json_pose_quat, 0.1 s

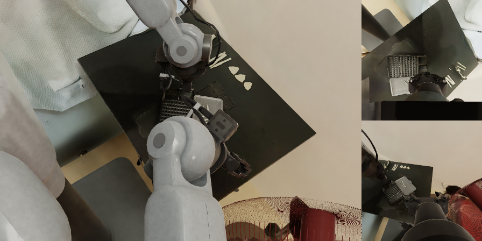R 407 -205 175, 53 10 -84, 18 -98 -1, 89. L 482 67 63, 17 21 -96, 63 73 27, 4. Camera 123 -398 850, 30 42 -86, 82 -57 1
{"right": {"position": [0.407, -0.205, 0.175], "rotation": [0.029, -0.955, -0.086, -0.283], "gripper": 0.089}, "left": {"position": [0.482, 0.067, 0.063], "rotation": [0.045, 0.344, 0.929, 0.131], "gripper": 0.004}}

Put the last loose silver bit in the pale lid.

{"left": {"position": [0.483, 0.067, 0.065], "gripper": 0.000}}
